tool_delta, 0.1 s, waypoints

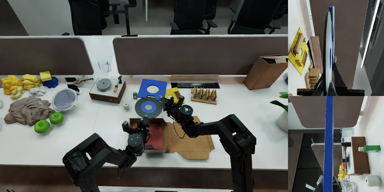R 91 661 557, -56 0 83, -1 100 -1, 8. L 0 658 427, 22 2 98, 1 -100 2, 3. Camera 819, -1 75 66, 100 2 0

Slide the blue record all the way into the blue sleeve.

R500500500500500500492 L497501531500500500497
